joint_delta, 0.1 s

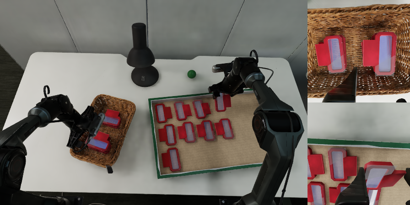R joints 1 124 -99 0 64 -10, 453 -304 107, 6 1 -100, 16 -99 -1, 70. L joints -4 95 -51 -16 54 113, 259 242 115, -7 -22 -97, -95 31 0, 89. Camera 0 0 889, 46 0 -89, 2 -100 1

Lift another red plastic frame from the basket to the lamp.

R496501491499517498489 L501503501496505499501
